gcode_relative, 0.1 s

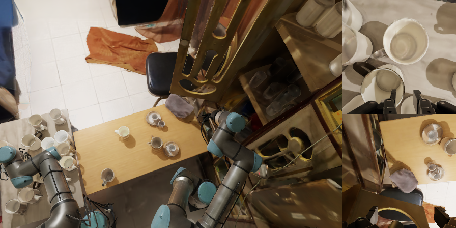R 374 -367 427, 49 -3 -87, 2 100 -2, 88. L 375 599 120, 0 -1 -100, 98 21 0, 30. Camera -3 83 1512, 35 -21 -91, -25 -96 13

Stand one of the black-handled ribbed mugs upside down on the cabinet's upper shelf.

T2 G91 G1 X0.0 Y0.2 Z-6.6 A0.0 B0.0 C0.0 S29.5
